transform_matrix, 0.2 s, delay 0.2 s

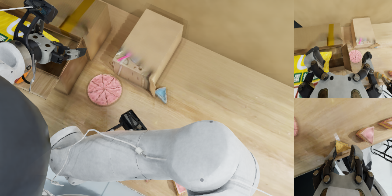R 294 2 54, 34 -19 -92, -41 -91 4, 43. L 465 253 215, 82 -10 -56, -12 -99 0, 120. Camera 154 -152 965, 33 18 -93, 48 -88 0
right matrix: 0.846 -0.409 0.341 0.294 -0.362 -0.912 -0.194 0.002 0.391 0.041 -0.920 0.054; gripper: 0.043
left matrix: 0.553 -0.118 0.824 0.465 -0.064 -0.993 -0.099 0.253 0.830 0.002 -0.557 0.215; gripper: 0.120

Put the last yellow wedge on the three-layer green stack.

right matrix: 0.847 -0.408 0.340 0.297 -0.361 -0.912 -0.195 0.007 0.390 0.042 -0.920 0.045; gripper: 0.036
